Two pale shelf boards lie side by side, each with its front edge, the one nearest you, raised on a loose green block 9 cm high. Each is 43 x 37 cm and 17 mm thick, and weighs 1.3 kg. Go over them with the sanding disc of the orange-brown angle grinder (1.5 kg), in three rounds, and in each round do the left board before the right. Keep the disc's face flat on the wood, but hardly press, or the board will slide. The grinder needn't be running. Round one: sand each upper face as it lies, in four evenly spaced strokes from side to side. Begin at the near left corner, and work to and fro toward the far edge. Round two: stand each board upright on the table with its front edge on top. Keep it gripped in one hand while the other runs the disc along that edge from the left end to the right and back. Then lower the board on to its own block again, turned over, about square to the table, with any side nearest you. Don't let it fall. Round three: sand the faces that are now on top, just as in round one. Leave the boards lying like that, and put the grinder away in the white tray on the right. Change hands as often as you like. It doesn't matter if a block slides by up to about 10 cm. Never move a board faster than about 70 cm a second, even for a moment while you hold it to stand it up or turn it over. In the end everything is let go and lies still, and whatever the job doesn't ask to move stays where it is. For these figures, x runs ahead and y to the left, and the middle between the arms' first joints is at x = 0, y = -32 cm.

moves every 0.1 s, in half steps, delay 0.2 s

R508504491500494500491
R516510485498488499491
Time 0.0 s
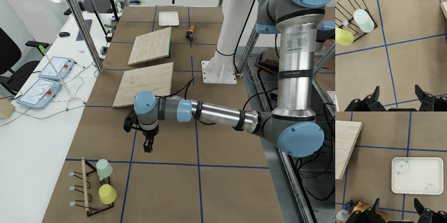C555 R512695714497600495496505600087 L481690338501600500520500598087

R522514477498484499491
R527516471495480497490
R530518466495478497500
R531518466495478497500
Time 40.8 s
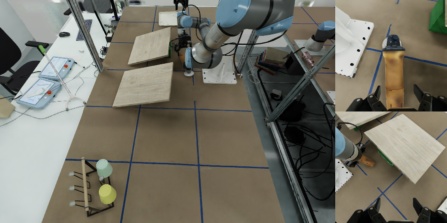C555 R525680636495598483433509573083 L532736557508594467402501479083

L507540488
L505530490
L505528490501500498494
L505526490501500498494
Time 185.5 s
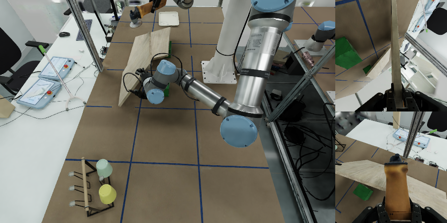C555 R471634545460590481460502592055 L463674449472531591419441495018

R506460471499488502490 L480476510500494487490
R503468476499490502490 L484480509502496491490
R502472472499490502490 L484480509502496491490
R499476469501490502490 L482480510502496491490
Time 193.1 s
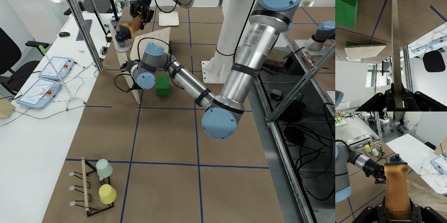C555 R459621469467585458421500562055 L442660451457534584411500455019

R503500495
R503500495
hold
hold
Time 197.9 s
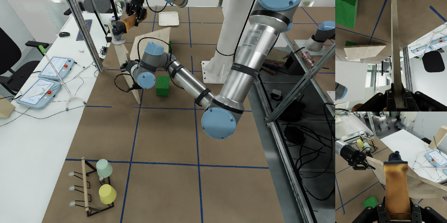C555 R447633500468585458422502563055 L442660451457534584411500454018

R479504542
R476504547
R475504549
R474506552
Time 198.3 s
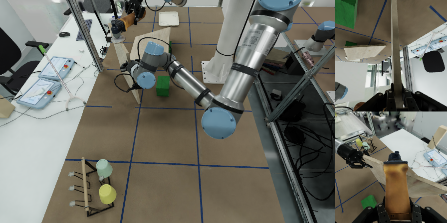C555 R445633504469585458422502563055 L442660451457534584411500454018

R474504552
R474504552
R474504554
R479504542
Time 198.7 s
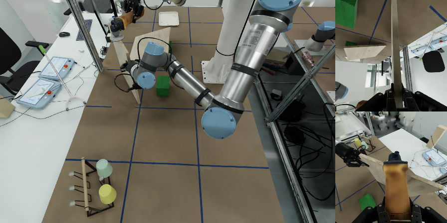C555 R442633509469585458422502563055 L442660451457534584411500454018

R480504544
R478506544
R476506547
R475506549
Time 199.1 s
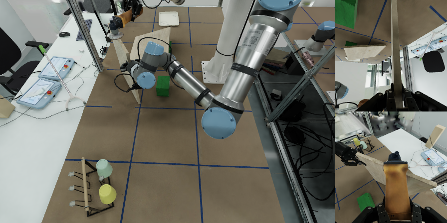C555 R440633513469585458422502562055 L442660451457534584411500454018

R474506552501502498490
R474504554
R474504554
R474504554
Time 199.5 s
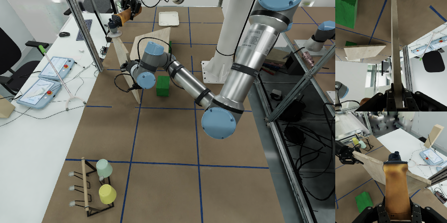C555 R437633518469585458422502563055 L442660451457534584411500454018

R480506544
R480506544
R480506544
R476504547
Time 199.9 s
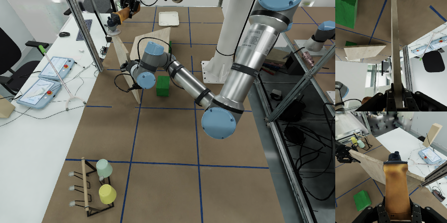C555 R435633523469586458422503563055 L442660451457534584411500454018

R475504549
R474504552
R474504554
R474506554
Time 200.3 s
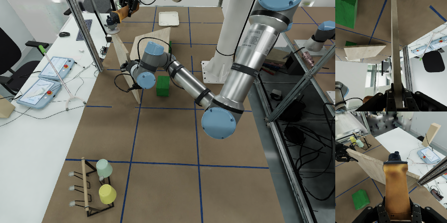C555 R432633528469585458422503563055 L442660451457534584411500454018

R472506554
R478506544
R478506544
R478506546
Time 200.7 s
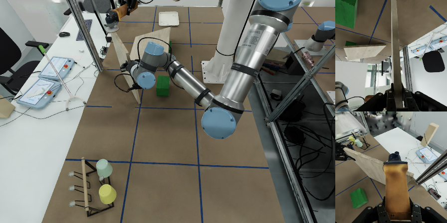C555 R430633533469585458422502563055 L442660451457534584411500454018

R477506549
R476508551
R474508554
R474508554
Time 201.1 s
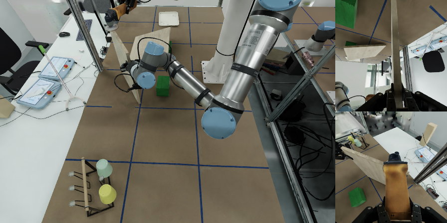C555 R428633537469585458422502563055 L442660451457534584411500454018

R473506556
R473506556
R478506544
R489506524504502499490
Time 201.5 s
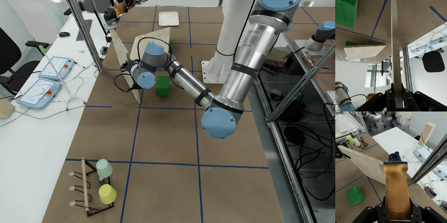C555 R425633542469585458422502563055 L442660451457534584411500454018

R501506502
R508506485
R513504473
R520502463
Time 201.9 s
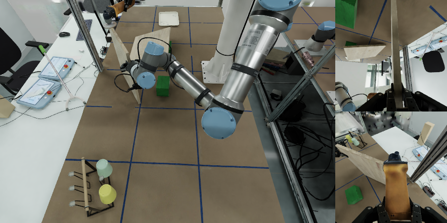C555 R424634545469586459422502563055 L442660451457534584411500454018

R523500458
R523500458
R523500458
R519500467
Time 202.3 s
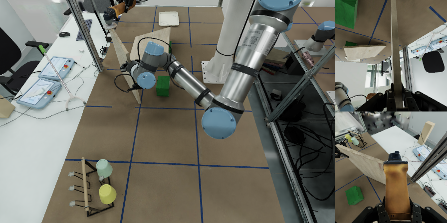C555 R426634540469586460422502563055 L442660450457534584411500454018

R519500467
R519500465
R520500463
R521500460
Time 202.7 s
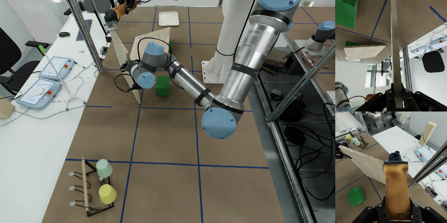C555 R429634536469586460422502563055 L442660451457534584411500454018

R523500458
R523502458
R522502456
R524502455
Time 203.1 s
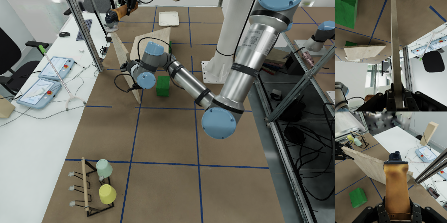C555 R431634531469586460422502563055 L442660451457534584411500454018

R519502467
R517500468
R519500467
R520500463
